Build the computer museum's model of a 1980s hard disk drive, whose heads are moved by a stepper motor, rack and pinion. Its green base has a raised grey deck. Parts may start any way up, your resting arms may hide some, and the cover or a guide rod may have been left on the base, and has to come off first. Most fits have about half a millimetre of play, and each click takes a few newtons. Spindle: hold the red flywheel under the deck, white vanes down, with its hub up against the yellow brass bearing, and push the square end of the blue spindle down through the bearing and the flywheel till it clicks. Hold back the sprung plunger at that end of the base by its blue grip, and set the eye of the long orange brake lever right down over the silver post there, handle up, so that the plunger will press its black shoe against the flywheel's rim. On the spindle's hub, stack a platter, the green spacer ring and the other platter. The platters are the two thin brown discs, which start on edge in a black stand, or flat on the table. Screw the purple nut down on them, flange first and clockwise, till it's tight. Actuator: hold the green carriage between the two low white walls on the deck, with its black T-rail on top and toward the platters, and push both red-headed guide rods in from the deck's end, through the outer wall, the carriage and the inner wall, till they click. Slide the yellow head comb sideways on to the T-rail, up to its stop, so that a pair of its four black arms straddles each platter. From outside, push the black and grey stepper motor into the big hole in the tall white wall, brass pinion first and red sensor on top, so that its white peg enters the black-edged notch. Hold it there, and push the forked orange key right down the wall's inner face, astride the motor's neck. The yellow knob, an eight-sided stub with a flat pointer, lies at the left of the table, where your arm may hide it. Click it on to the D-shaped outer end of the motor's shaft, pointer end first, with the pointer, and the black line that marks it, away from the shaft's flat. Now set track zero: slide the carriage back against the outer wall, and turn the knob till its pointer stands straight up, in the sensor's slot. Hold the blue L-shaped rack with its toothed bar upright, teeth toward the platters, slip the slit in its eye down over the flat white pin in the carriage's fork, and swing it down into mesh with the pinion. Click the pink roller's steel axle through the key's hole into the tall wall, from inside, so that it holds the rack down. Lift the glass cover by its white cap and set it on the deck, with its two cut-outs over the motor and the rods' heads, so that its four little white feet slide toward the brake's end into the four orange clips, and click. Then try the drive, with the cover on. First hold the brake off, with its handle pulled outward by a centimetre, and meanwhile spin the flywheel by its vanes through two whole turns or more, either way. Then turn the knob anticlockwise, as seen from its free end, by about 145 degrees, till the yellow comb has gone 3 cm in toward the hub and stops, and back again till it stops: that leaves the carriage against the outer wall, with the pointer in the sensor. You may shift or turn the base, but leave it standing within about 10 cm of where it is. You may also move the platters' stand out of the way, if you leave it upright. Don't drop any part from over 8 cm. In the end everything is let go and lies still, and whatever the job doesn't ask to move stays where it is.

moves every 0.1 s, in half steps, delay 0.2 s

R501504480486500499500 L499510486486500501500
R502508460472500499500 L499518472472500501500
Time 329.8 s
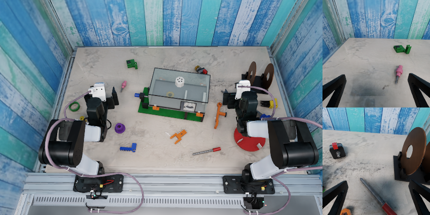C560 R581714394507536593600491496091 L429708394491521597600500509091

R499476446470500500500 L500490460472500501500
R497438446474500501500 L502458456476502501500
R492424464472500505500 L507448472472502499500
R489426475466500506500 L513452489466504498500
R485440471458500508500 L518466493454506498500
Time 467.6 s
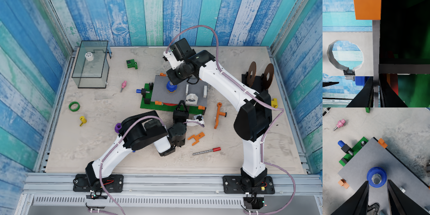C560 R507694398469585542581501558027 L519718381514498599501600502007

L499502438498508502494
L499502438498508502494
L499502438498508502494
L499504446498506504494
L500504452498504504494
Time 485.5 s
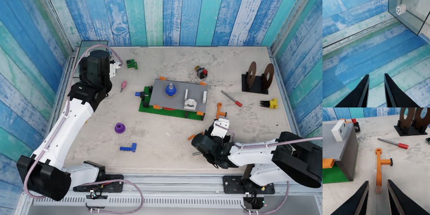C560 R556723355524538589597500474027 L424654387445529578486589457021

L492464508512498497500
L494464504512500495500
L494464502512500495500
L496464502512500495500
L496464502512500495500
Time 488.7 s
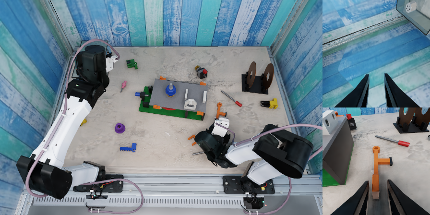C560 R558728359525537589596500473027 L422648389444526579489592462021

R491508514504498504500
R491506510504496504500
R491502510504498504500
R493502510
R491502510
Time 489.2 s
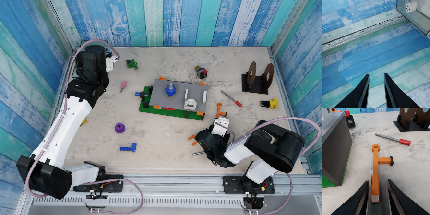C560 R559731360525538589596499473027 L422648389444526579489592462021

R492500508
R490498505502498506500
R492496506502498506500
R492496506
R492496506
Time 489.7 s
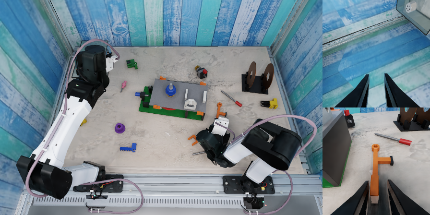C560 R559731361526538589596499473027 L422648389444526579489592462021

R492496504
R492494504
R494496504
R494496504
R496496502
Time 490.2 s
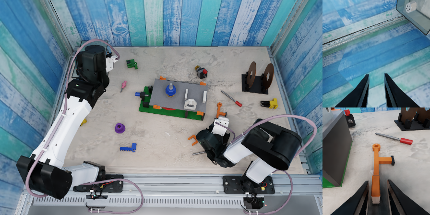C560 R559731361525538589596500473027 L422648389444526579489592462021

R496498502
hold
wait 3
R498498502502500500482 L477494485502494500500
R498498502502500500482 L453488470506488498500
R500498502500500500483 L436480453508482498500
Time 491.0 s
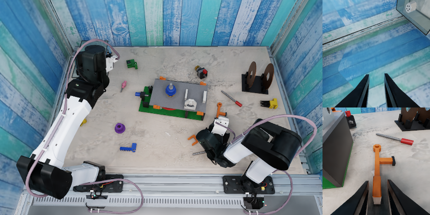C560 R559731361524538589596501473022 L422648389444526579489592462021

R500500500500500498491 L433480440510480499500
R500500500500500498491 L433486438510480499500
R500500500500500498491 L450500455504484500500
R504498500498502496491 L452502453504484500500
R506496498496502496491 L453500450504484500500
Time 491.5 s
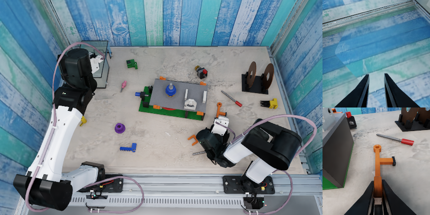C560 R558731361524537590596502474010 L410642379436521574495595469021

R506496496496500494491 L441498437506480500500
R508494494496500494491 L455496448506484500500
R508492492496500494491 L461500446506484500500
R510490493494500494491 L461504444504482500500
R510490493494500494491 L451506433506478500500
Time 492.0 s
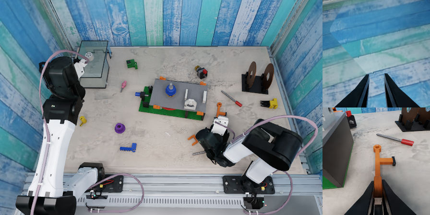C560 R558731361524538589596499474010 L399639369427516567499597476021

R508492494496500494491 L461504444504482500500
R508488492494500492491 L465506440506482500500
R510482491493500490491 L467508438506482500500
R512472491493502490491 L462510426506478500500
R512478491493502490491 L471506440506482500500
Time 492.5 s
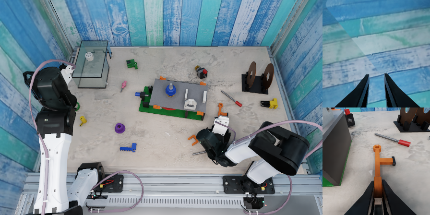C560 R560729360526539588596496474010 L391637356420512558502598483021

R523476483491502488491 L477508439506482502500
R531468478491502488491 L477514437504480502500
R535456474493502490491 L472516424506476502500
R529464477494502492491 L477510437506480502500
R533466476494502494491 L483510435506480502500
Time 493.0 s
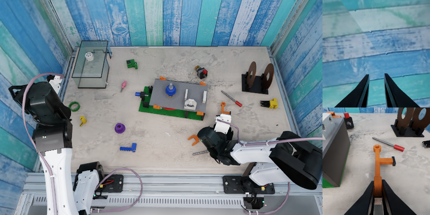C560 R561723359527541587596492474010 L385636342412507548502600490021

R535464472496502496491 L488512431506478502500
R537450472502504502491 L484516421506474502500
R529460477 L487516437504478502500
R510454491502504504491 L493516446504482502500
R490444503502504504491 L496518458502484502500
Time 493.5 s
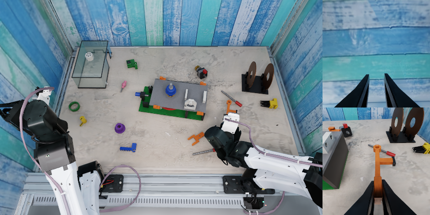C560 R566714355526540588596495474010 L382635326406500534500600500021

R475424513505504510491 L496518452502482502500
R480438509505502510491 L496514462502486502500
R475450511502504506491 L495508486502494498500
R467458514500504502491 L495506514502504494500
R451446524 L496504534504512492500
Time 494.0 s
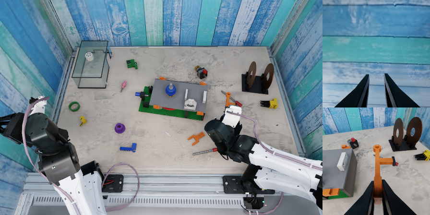C560 R562702358524538589596502474010 L381636316403497525498600505021

R463454518502504504491 L498504538502512492500
R465454518502506504491 L499498550507518486500
R461456518502506502491 L503496562509524482500
R449452523 L504492574513530481500
R445452523 L508500581513532479500
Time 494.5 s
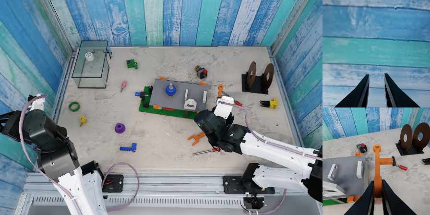C560 R552694363522540589597504474010 L380635319404499527502600508021

R445454523502506500491 L510504581513532475500
R443458523502506500491 L512504581513532475500
R465470514502506500491 L511504561511524479500
R463474512502508498491 L515510561509524478500
R457476514502508498491 L517510563511526477500
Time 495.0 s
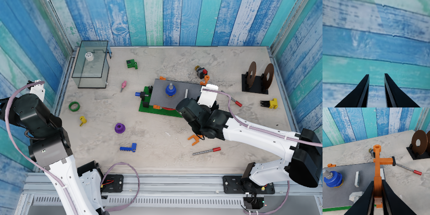C560 R536685370520541589597507475010 L380633331409507542514598516021

R439470521502506498491 L518506571511528473500
R459478512502506498491 L515506557509522478500
R461482512502506498491 L517512559507520476500
R455486512502506496491 L519518561509522474500
R435484519504506496491 L521518567512524471500
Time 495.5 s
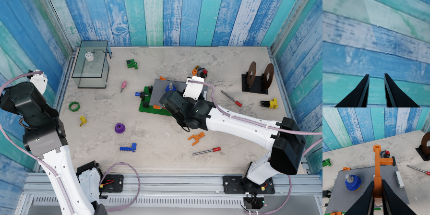C560 R524681374519541589596509475010 L382633341416514553528594520021

R455490510504506496491 L517516555507520476500
R458492508504506496491 L521524555507520474500
R454494508502506496491 L523528555509520472500
R433494515504506498491 L527534563510520468500
R454500506502506496491 L523528553507518474500
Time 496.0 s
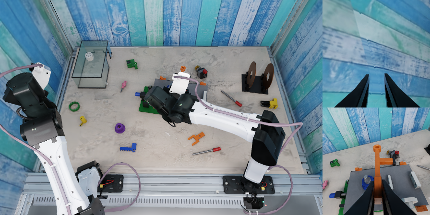C560 R511680378518541589596511475010 L383636350424522562542588521021

R458508502502506494491 L525532553507518472500
R454512502502506494491 L527532551508518470500
R436514507504506496491 L531536558510518466500
R456514500502506494491 L528532547505516472500
R458520498502506494491 L530534548505516472500
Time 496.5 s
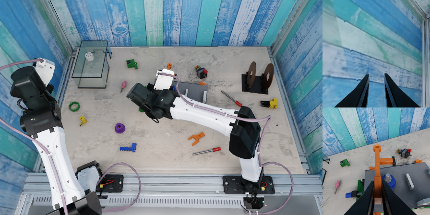C560 R496680382517541589596514475010 L386642359434530569557580520021

R456522496504506494491 L532536548506514470500
R440528499506504496491 L535544556504516466500
R456528494504504494491 L530540548501514472500
R460536494504504494491 L530540544502514470500
R458538496506504498491 L534540544504514468500
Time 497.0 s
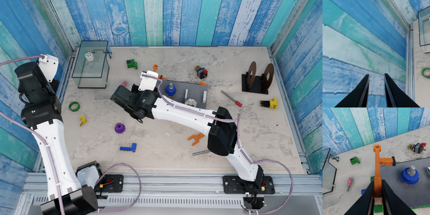C560 R482685383515541590595518476010 L389648367444537574570569518021

R448544497508504500491 L538546548502514464500
R458540494506504498491 L534544544502512470500
R466552496506504498491 L540550546500514464511
R476560501506504500491 L545558550500514458511
R486550503506504498491 L542554546498514462506
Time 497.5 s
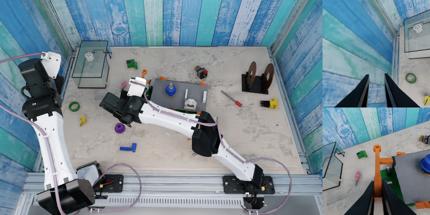C560 R470693383513541591595521477010 L393653374455544578581556516024

R492556502506504498491 L548564548496514458500
R500564500506504496491 L553568551496514452500
R506570496504504492491 L561576553495514444500
R510566497504504492491 L565582553493514440500
R512550497504504492491 L570580548491512439500
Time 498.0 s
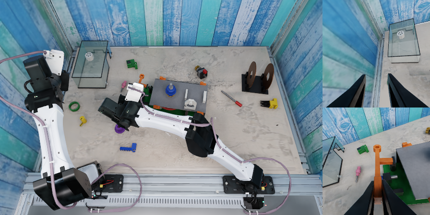C560 R467703384512540591595522477010 L398661381471552580593535511032

R516548495503504488491 L572576544491510439500
R514532495503504490491 L574574540489510439500
R512524495503504490491 L572574538487508439500
R512522495503504490491 L572572534487508439500
R512520495503504490491 L575570530485506439500
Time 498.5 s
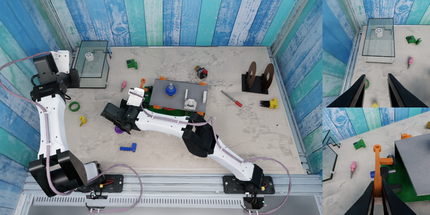C560 R468710383513541590595521477010 L408673389493562578600502507032

R512522495503504490491 L575566526483506439500
R512522495503504490491 L575564526483506439500
R512520495503504490491 L575562520481504441500
R510516495502504492491 L575562516479504441500
R508508494 L575560512477504443500
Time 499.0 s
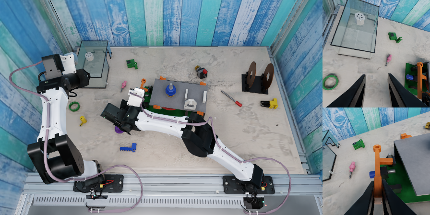C560 R468711384514540591595520477010 L417684393516567572595469508032

R506502496 L574560510475504443500
R504498498 L574558506471502442500
L576556502471502442500
L576554498469502444500
L574554496467502444500
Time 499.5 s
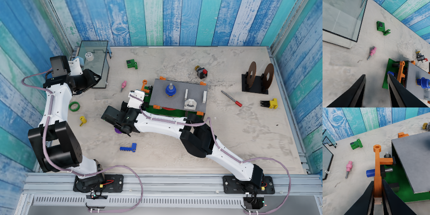C560 R469712383516538591595518475010 L427693395537568564580442515032

L572552494465502444500
R498496502 L571552490465502446500
R498496502 L571548486463502446500
R498496502 L571546484461502446500
R498496502 L569544482459502448500
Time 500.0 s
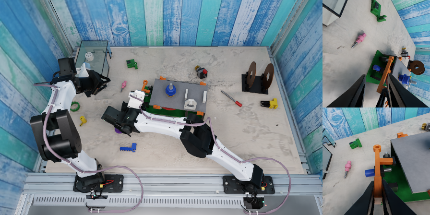C560 R469713383517538591595517475010 L436700396555564554559425529032

R498498502 L567544479459502448500
R498498502 L567542475457502448500
R498496502 L565540473455502448500
R498496502 L563538473455502450500
L562536471453502450500
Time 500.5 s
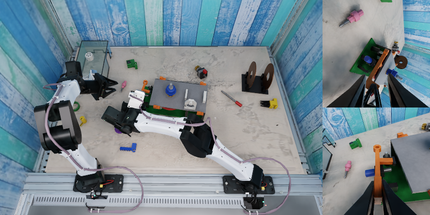C560 R469713383517538591595517475010 L444705395570557543537420547032

R498496502 L559550481458504458500
L553558491464504464500
L546562496471504471500
L540554496477504477500
L538542494483506481500
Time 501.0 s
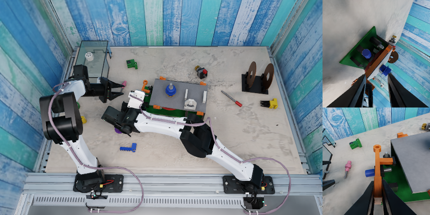C560 R469712383517538591595517475010 L451712394581548533518425564032

L538536494487506485500
L536534492489506487500
L535532490491506490500
L533534488489506489500
L533536488489506489500
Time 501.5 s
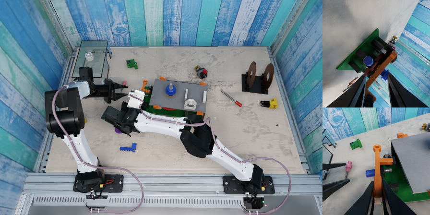C560 R469712383516538591595518475010 L454717397583546532514427567032

L533538488488506491500
L531534484488506491500
L527530481488506491500
L523526479488506493500
L521526479488506493500
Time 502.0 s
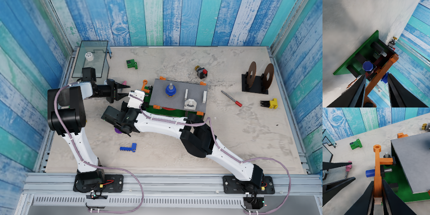C560 R469712383516538591595518475010 L456719398583544532513427567032

L521528477488508493500
L521528477488508493500
L519524479488506493500
L513512485492504496500
L506502492
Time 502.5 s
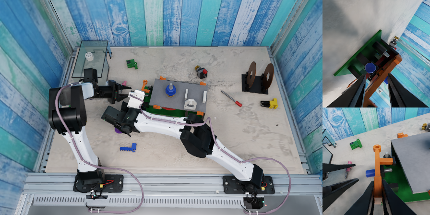C560 R469712383516538591595518475010 L458721397584544530513428568032

L502498496
hold
hold
hold
L512504509502498500500
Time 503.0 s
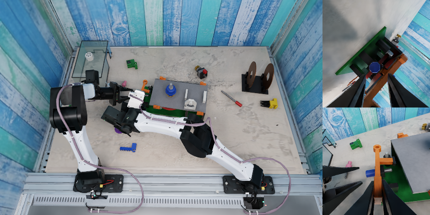C560 R469712383516538591595518475010 L459722396586543528513429569032

L519506515504496498500
L519506519504494498500
L517508521506494500500
L513508521506494502500
L513510519506496502500
L511512519504496504500
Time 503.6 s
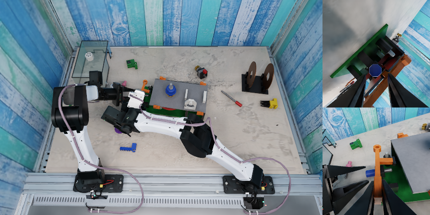C560 R469712383516538591595518475010 L463723396587542528511430570032

L507512518504496504500
L505512514504496506500
L505512510504498506500
L504512508504498506500
L499512510504496506500
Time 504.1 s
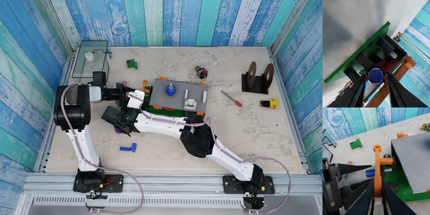C560 R469712383516538591595518475010 L467725396587541527511430570032

L495510512504496506500
L493508514504494506500
L493508514504496506500
L493506514504496506500
L493506514504496506500
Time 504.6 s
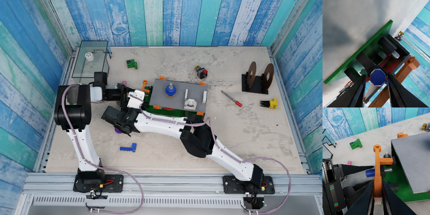C560 R469712383516538591595517475010 L467725396588541526512430571032

L495504512504496506500
L495500510504498504500
L498498506
L500496504
L500496504
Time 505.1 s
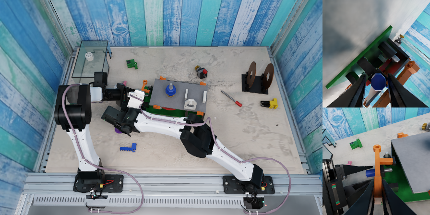C560 R469712383516538591595517475010 L467727397586543528513430570032

L500496504
L500496504
L500496504
L500496502
hold
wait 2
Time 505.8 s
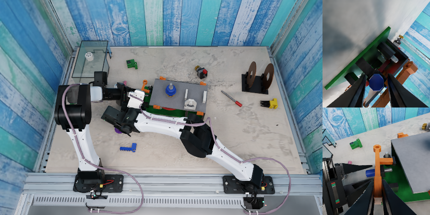C560 R469712383516538591595517475010 L467726397586543528513430570032

R498508500502500502491 L500500500500500500492
R496514498506500502491 L500502500500500500492
R510516497504500498491 L500502500500500500486
R524520495500500494491 L500502500500500500490
R538512492501500490491 L500502500500500500480
R540496492498500492491 L500500500500500500482
R535498490496500492491 L500500500500500500483
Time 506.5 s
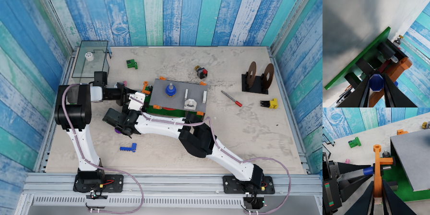C560 R470715383517537591596517476010 L467726398586543528513430570019

R520496491 L494502498500500500483
R514494495 L488502495500502500490
R514494495 L482504495
R514494495 L480502495
R514494495 L480502495
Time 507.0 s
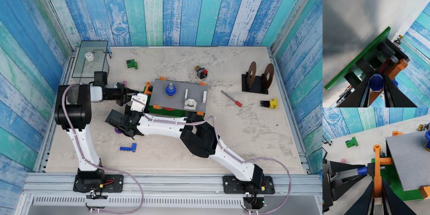C560 R473716382518536591596514476010 L467726398586543528513430570018

R510494497 L478502499
R506492498 L478502501
R504492498 L476502503502500500490
R502492500 L480502503
R502494500 L482502501
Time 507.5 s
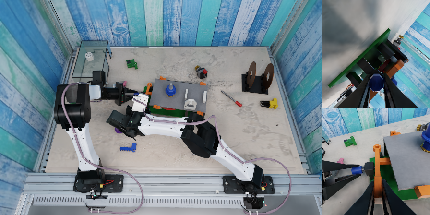C560 R474716381518537591596512476010 L465726398586543527513430570018

R502494502 L484502501
R500494502 L484502501
R500494502 L484502501
R500496502 L484502501
R500496502 L484502501
R500496502 L488502501
R500496502 L494502500
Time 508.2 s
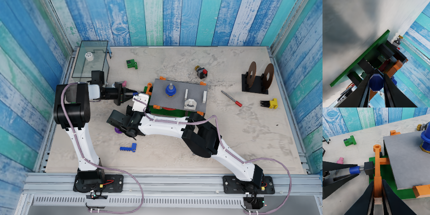C560 R475716381518538591596512476010 L463726398586543527513430570018

R500496502
R500496502
R500496502
R500496502
R500496500
R500496500
R500496500
R500496500
R500496500
R500496500
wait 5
R502500500500500496491
hold
R502500500498500494491
R502500502498500492491
R502500502498500492491
R500500502498500494491
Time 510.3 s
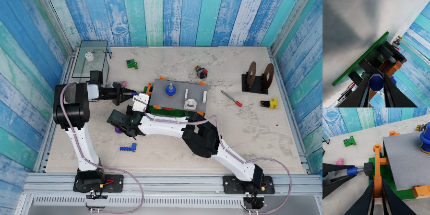C560 R475715381518538591596512476010 L462726398586543528512430570018

R500506502498500492491
R500508504498500492491
R498508504498500492491
R498508504499500490491
R498510504501502490491
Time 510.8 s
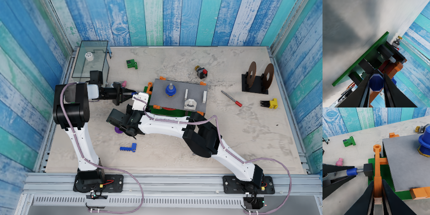C560 R475714381519539590597510476010 L462726398586543528513430570018

R500510504501502490491
R502510504503502490491
R502510502500502492491
R500508502500502494491
R498506502
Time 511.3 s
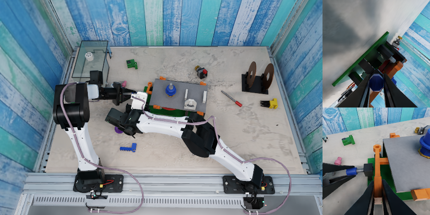C560 R475714381520539590597506476010 L462726398586543528513429570018

R500504500
R500504500
R500504500
R500504500
hold
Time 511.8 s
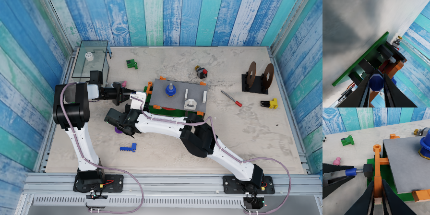C560 R474714382522538590597504475010 L462726398586543528513429570018

hold
hold
hold
hold
hold
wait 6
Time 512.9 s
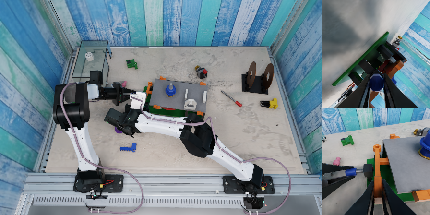C560 R474714382522538590597504475010 L462726398586543528513429570018

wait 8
R498506500
R498510500
R498514498
R500514498
R500512498
R500510498
R500510498
R500510498
R500510498
R500510498
R500510498
R500510498
R498506500
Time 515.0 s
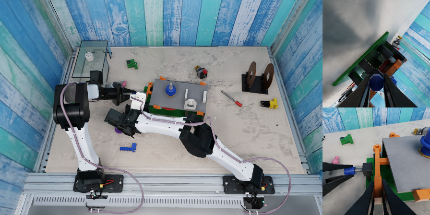C560 R475716382522538590597503475010 L462726398586543528513429569018

R500504500
hold
hold
hold
hold
